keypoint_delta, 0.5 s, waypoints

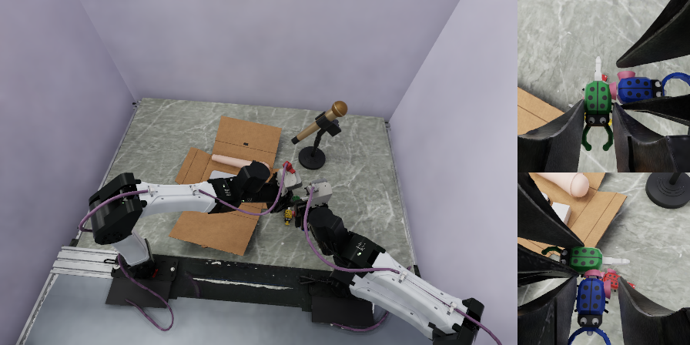R 149 762 356, -24 38 89, 96 -1 26, 40. L 119 764 377, 89 40 20, 23 -4 -97, 26. Camera 924, 2 85 53, 100 -2 0

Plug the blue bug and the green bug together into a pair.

R510484465505501502497501499 L500499504494500531505497481
